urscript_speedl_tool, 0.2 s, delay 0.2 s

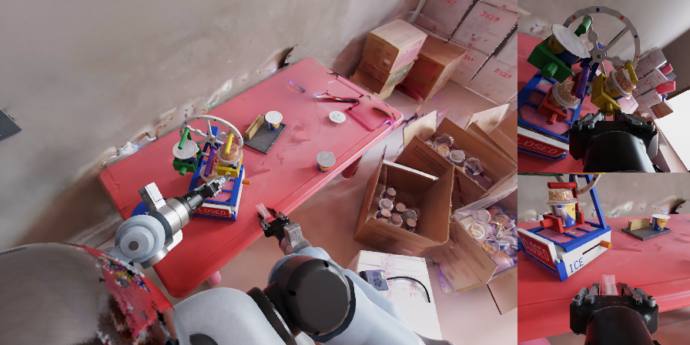R 19 874 414, -41 50 76, 88 0 47, 36. L -94 666 424, 51 40 76, 70 -71 -9, 16. Camera 883, 0 83 55, 100 0 0

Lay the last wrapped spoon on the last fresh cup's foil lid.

speedl(in_tool([-0.002, -0.001, 0.004, 0.00, 0.00, 0.00]), a=5) # right
rq_move(255) # right
speedl(in_tool([0.000, 0.000, 0.000, 0.00, 0.00, 0.00]), a=5) # left
rq_move(255) # left
